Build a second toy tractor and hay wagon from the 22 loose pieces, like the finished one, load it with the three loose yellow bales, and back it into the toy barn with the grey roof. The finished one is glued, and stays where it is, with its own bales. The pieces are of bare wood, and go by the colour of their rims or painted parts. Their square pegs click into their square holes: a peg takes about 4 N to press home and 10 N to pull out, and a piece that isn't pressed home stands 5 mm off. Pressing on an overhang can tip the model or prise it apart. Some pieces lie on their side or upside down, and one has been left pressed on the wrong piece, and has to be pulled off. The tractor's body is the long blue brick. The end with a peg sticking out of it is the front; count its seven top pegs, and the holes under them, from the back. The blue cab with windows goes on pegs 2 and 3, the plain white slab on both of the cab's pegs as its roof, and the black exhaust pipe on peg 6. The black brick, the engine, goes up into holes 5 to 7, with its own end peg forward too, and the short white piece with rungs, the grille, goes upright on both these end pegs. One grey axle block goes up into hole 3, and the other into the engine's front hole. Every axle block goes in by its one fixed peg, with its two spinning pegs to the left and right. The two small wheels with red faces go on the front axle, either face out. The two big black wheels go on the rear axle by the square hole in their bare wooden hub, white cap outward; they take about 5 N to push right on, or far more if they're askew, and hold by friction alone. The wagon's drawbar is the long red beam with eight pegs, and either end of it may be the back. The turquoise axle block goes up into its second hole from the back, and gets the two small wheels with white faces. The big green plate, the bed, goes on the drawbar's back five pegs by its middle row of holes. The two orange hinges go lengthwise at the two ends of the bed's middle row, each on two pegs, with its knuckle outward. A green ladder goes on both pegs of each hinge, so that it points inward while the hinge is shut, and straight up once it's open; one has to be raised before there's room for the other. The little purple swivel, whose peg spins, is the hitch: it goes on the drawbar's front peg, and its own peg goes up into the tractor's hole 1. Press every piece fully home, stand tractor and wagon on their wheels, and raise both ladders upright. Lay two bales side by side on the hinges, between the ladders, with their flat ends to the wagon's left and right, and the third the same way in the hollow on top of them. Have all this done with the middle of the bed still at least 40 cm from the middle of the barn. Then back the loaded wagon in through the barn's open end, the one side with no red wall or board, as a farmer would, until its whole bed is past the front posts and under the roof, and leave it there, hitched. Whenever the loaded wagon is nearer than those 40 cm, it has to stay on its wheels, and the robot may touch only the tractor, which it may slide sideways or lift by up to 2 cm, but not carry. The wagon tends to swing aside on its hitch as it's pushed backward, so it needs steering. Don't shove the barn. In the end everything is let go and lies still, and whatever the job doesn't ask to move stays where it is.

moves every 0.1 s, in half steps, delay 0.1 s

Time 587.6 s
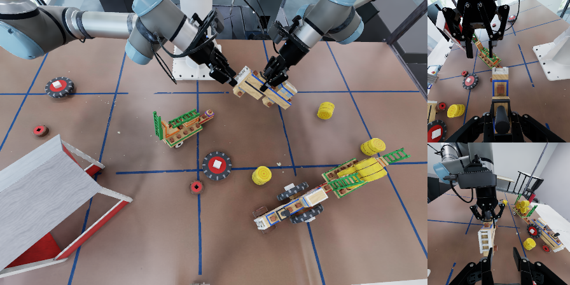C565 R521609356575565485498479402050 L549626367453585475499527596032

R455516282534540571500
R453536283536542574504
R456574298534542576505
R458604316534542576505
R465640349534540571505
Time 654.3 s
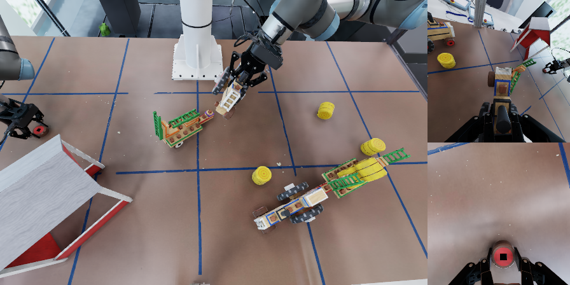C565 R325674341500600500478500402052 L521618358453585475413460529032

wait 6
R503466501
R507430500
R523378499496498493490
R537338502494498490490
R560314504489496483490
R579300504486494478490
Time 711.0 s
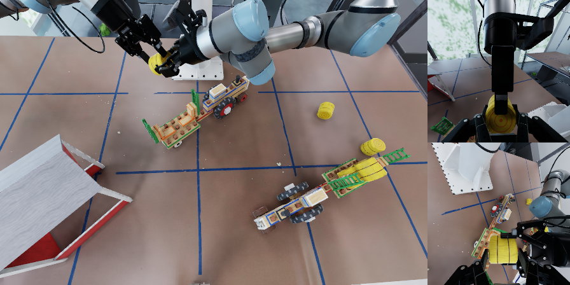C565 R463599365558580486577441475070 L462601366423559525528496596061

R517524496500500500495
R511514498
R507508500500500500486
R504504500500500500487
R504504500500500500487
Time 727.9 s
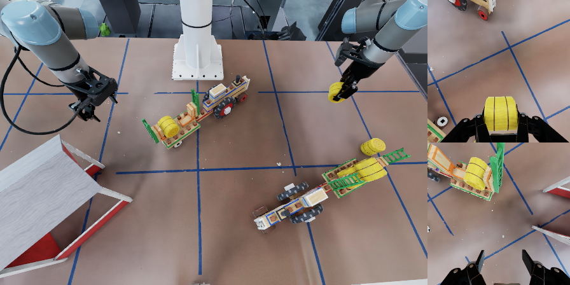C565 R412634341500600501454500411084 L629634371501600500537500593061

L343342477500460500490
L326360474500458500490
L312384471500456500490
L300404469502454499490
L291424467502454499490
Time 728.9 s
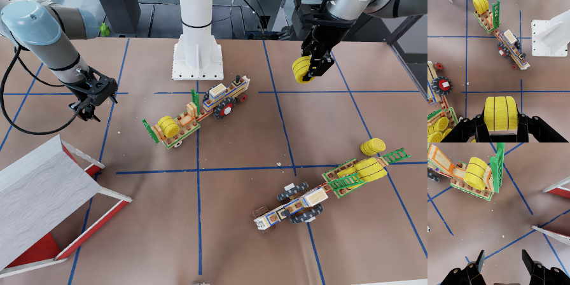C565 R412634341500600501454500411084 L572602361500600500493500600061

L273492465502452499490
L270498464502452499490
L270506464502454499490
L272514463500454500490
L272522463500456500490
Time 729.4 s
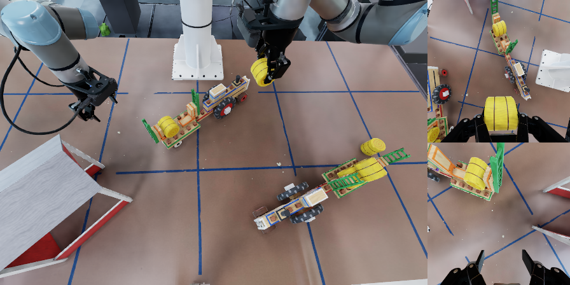C565 R412634341500600501454500411084 L538601355501600501468499595061

L273530465499458498490
L275544464500460500490
L278556464502462499490
L289580467502464499490
L298600470502466499490
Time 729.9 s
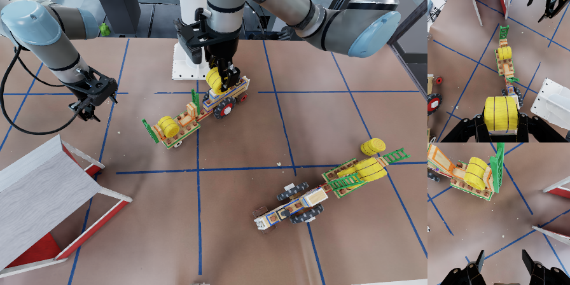C565 R412634341500600501454500411084 L505606349501600501448499586061

L327620475500472500490
L354634480499476498490
L396634486499482498490
L428628491500488500490
L457596496500492500490
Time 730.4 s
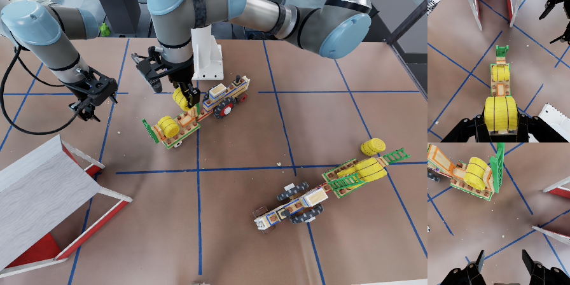C565 R412634341500600501454500411084 L480623345501600501437500577061

L477564501
L487538501
L494520502
L497512502
L499508503
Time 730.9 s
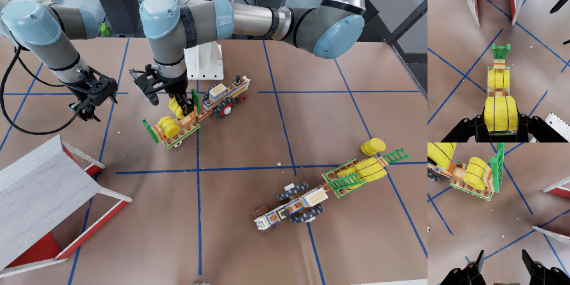C565 R412634341500600501454500411084 L476632345501600501435500576061

L499506503
hold
hold
hold
hold
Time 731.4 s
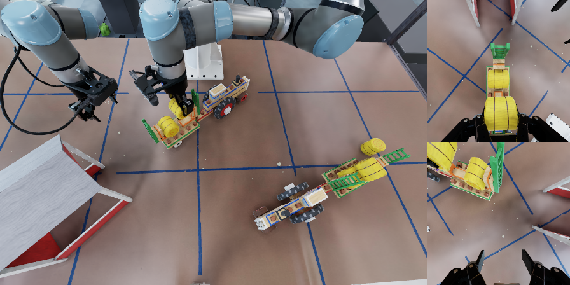C565 R412634341500600501454500411084 L476633345501600501435500576061

hold
L504522500
L508544497500502500490
L505568497
L505582497
L503580498
L502572499
L500552500
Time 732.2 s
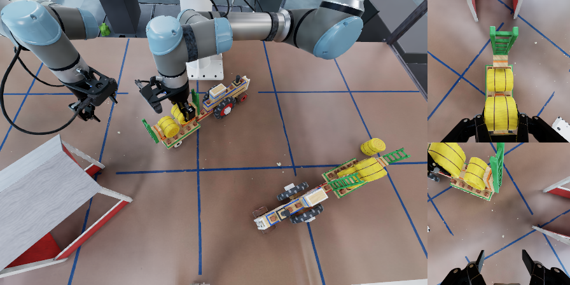C565 R412634341500600501454500411084 L477641345501600501435500576061

L500534500
L500518500500500500523
L500510500500500500523
L500504500500500500523
L500502500500500500523
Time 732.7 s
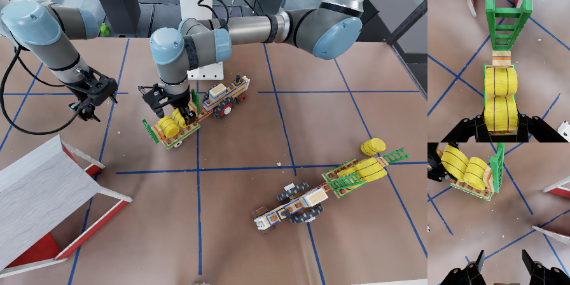C565 R412634341500600501454500411084 L477648345501600501435500576065

L500500500500500500515
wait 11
L500464500
L502428499
L517378496500498500500
L532336491501496502500
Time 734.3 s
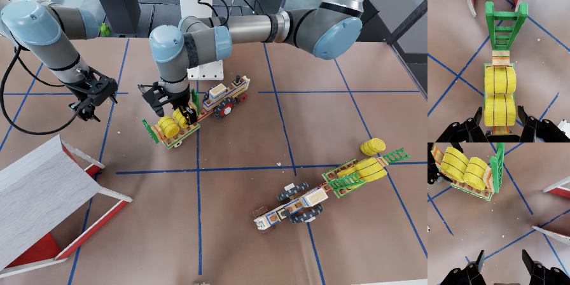C565 R412634341500600501454500411084 L477645345501600501435500576084

L569322489501492502500
L603320486500488500500
L644344484500484500500
L677368484500482500500
L700396481500478500500
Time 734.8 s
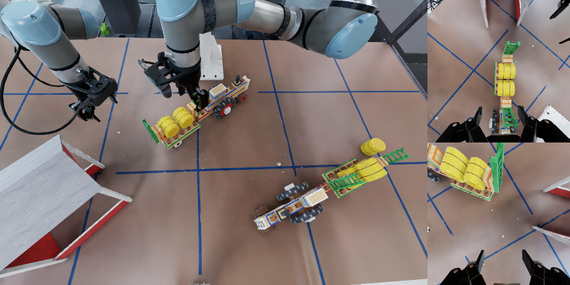C565 R412634341500600501454500411084 L488620343501600502432499573084

L714418482500476500500
L723436481500474500500
L728450482500474500500
L730462481500472500500
L733470481500470500500
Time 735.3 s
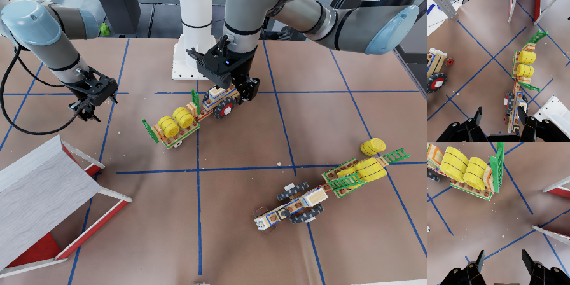C565 R412634341500600501454500411084 L520608341500600502424499564084

L733476481499470498500
L733482481497468499500
L733486481497468499500
L733490481498468501500
L734496480498466501500
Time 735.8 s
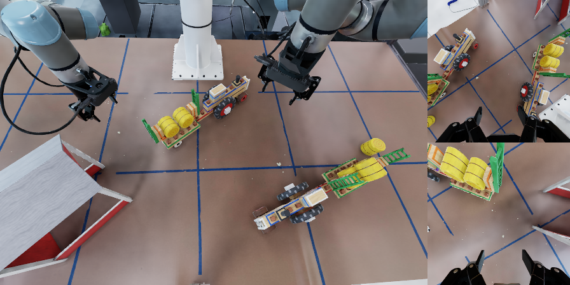C565 R412634341500600501454500411084 L555605338501600501414500552084

L734498480500466500500
L734504480500466500500
L733508481500466500500
L733512481498466501500
L734518480498468501500
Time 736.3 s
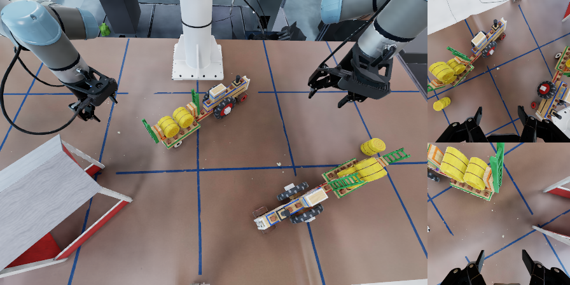C565 R412634341500600501454500411084 L590605334500600501407500536084

L734526480498468501500
L733532481500468500500
L730544481500468500500
L728552482500468500500
L724568482500470500500
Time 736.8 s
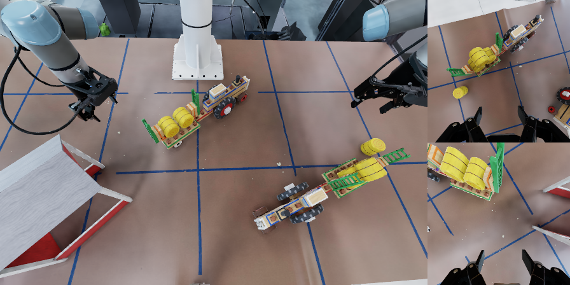C565 R412634341500600501454500411084 L624609331500600501402500520084

L722582483500472500500
L711604484500474500500
L702620485500474500500
L681644489500476500500
L664662490500476500500
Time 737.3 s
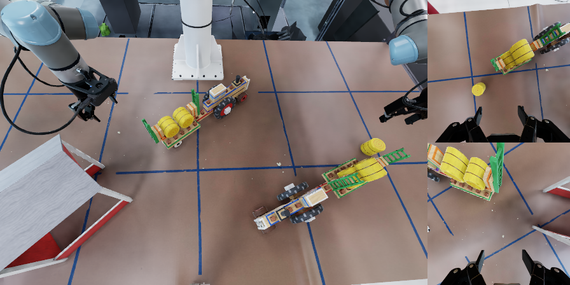C565 R412634341500600501454500411084 L656622328500600501400500506084

L636670494500480500500
L613672494500482500500
L582658498500488500500
L558642498499492498500
L535602499
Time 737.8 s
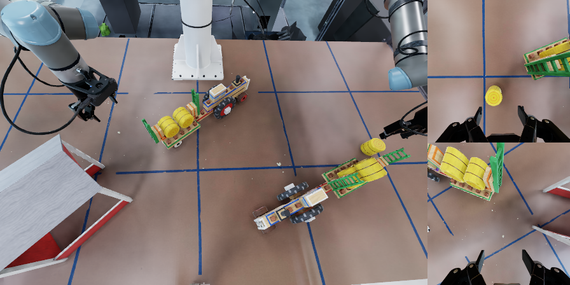C565 R412634341500600501454500411084 L675644327500600501400500496084

L521566499
L510538501
L504518500
L503510501
L502506499
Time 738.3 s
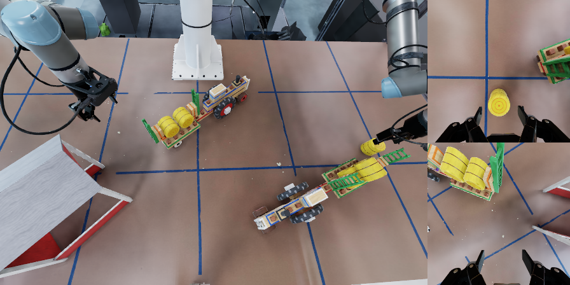C565 R412634341500600501454500411084 L679656327501600500400501494084

hold
hold
hold
hold
hold
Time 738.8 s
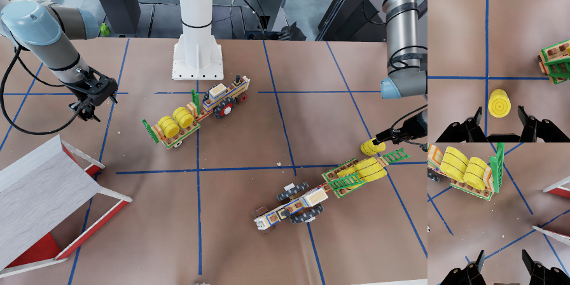C565 R412634341500600501454500411084 L679657327501600500400501494084

L499528503501500502487
L500558507501500502487
L500574507501500502487
L500580507
L500566504500500500492
